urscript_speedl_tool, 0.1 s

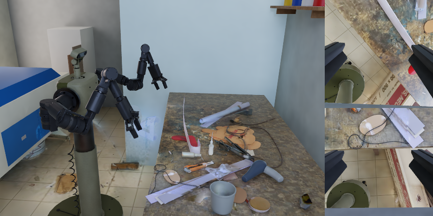R -122 627 1328, 42 90 -5, -13 0 -99, 78. L -1 624 2142, 38 92 -5, 67 -31 -67, 78. Base. Camera 887, 0 34 94, 100 0 0

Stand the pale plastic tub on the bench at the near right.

speedl(in_tool([0.000, 0.000, 0.000, 0.00, 0.00, 0.00]), a=5) # right
rq_move(0) # right
speedl(in_tool([0.000, 0.000, 0.000, 0.00, 0.00, 0.00]), a=5) # left
rq_move(0) # left
set_base([0.052, -0.005, 0.01])
